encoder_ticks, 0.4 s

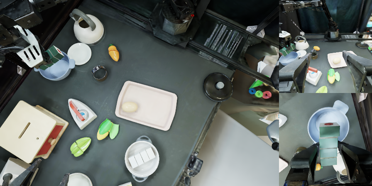R joints -38 35 -31 0 87 -10, 310 -59 126, -1 -2 -100, 89 -46 0, 35. L joints 8 -52 74 5 -21 -4, 37 178 260, 10 -99 -2, -99 -10 1, 68. Camera -101 10 698, 11 -20 -97, -87 -49 0
1614,2447,1691,2053,3033,1936,35,2138,1452,2894,2101,1811,1997,68

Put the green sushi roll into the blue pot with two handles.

1614,2454,1694,2054,3019,1933,27,2138,1452,2894,2101,1811,1997,68
